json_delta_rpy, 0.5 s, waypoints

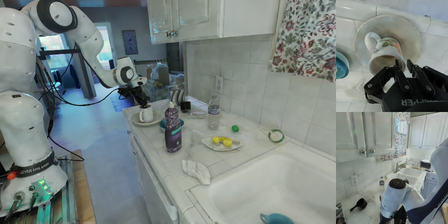R 559 293 83, 26 1 -97, -6 100 0, 30. Camera 187 -693 476, 45 80 -39, 85 -52 -8

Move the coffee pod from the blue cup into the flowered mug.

{"arm": {"position": {"x": 0.0, "y": -8.3, "z": 52.3}, "rotation": {"roll": -0.3, "pitch": 0.3, "yaw": 0.1}}}
